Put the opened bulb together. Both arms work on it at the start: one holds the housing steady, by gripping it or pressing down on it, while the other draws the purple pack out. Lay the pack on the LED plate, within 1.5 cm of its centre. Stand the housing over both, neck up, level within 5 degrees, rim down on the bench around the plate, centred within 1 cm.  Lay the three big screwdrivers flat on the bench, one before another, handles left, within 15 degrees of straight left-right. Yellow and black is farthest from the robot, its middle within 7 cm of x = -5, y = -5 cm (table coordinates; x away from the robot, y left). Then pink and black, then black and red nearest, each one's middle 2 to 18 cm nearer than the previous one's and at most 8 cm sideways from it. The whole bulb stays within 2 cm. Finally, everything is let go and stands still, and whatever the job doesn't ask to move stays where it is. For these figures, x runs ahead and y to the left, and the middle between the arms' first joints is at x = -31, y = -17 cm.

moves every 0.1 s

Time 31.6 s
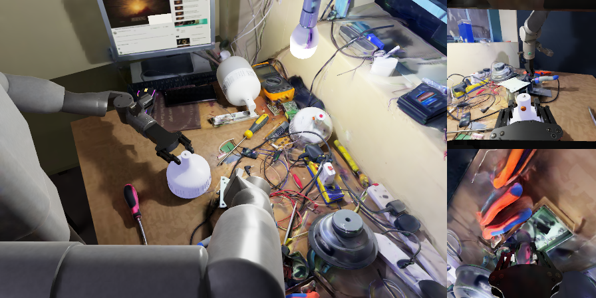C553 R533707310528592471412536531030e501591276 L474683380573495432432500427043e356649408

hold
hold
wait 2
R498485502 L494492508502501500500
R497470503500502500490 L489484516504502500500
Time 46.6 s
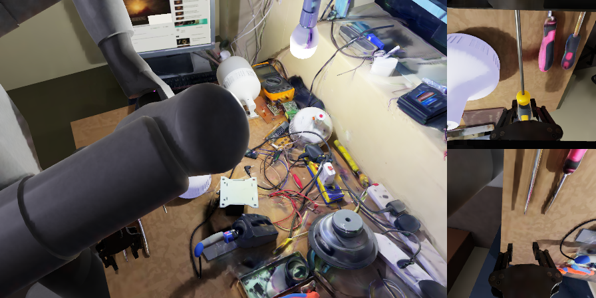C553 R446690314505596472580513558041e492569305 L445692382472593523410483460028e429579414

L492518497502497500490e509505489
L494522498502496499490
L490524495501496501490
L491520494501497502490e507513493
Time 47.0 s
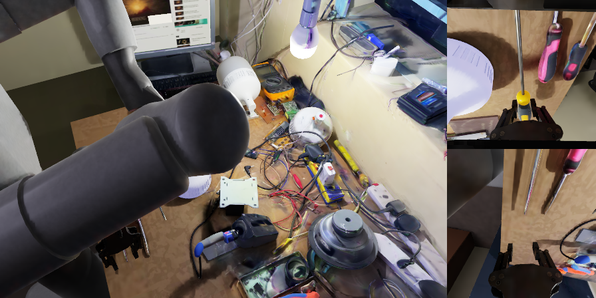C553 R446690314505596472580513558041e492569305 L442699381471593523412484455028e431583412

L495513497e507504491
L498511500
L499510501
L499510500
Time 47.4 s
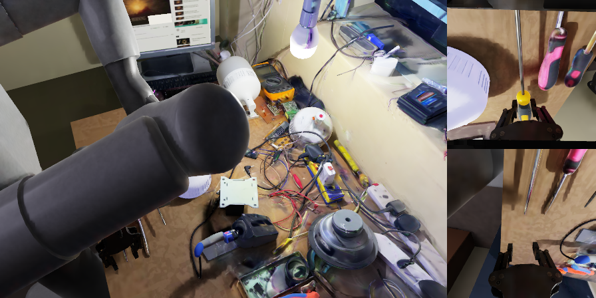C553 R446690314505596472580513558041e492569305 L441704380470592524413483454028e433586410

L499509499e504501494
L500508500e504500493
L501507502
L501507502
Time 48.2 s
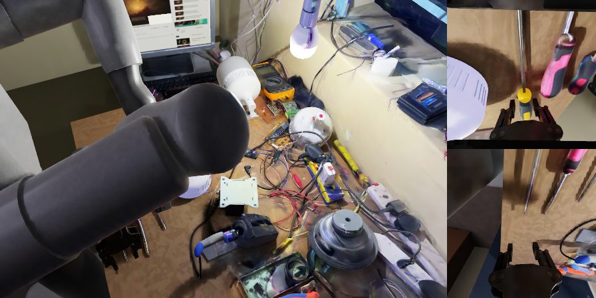C553 R446690314505596472580513558041e492569305 L441708380470592523413483454037e434588408

hold
hold
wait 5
L503486498
L507471495
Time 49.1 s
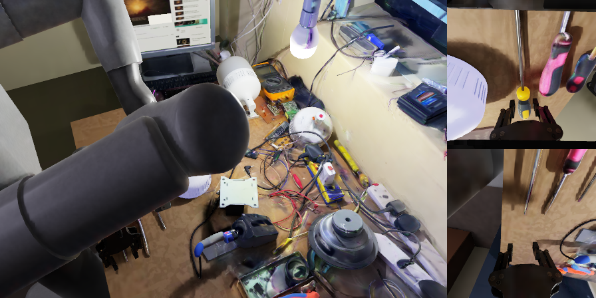C553 R446690314505596472580513558041e492569305 L440707380469592524413483454037e434587408

L511463493
L511463493
L506478496
L503492498e501490496
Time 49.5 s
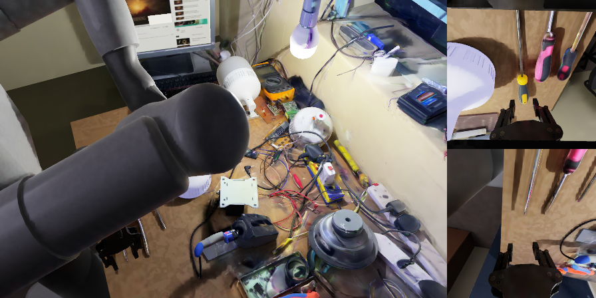C553 R446690314505596472580513558041e492569305 L444695377469592523413483454037e434578407

Le501495496
hold
hold
hold
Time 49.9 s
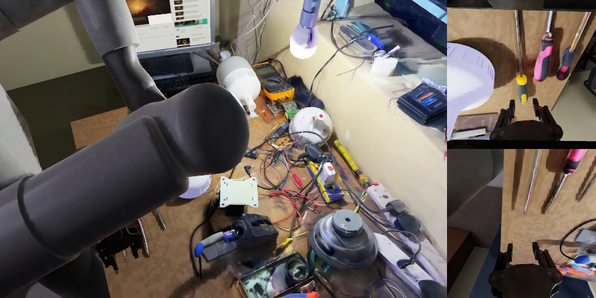C553 R446690314505596472580513558041e492569305 L444694377469592523413483454037e434577406

hold
hold
hold
hold
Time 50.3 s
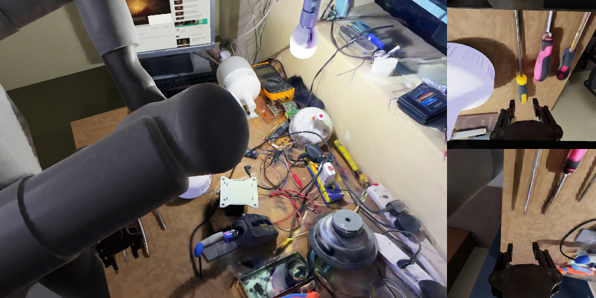C553 R446690314505596472580513558041e492569305 L444694377470592523413483454037e434577406

hold
hold
hold
hold
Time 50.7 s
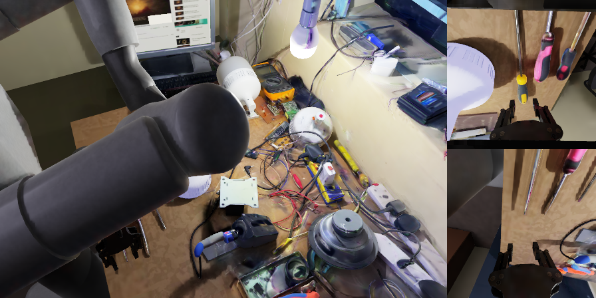C553 R446690314505596472580513558041e492569305 L444694377470592523413483454037e434577406

hold
hold
hold
hold
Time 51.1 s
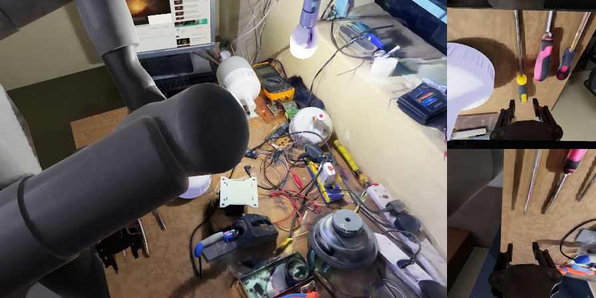C553 R446690314505596472580513558041e492569305 L444694377470592523413483454037e434577406

done
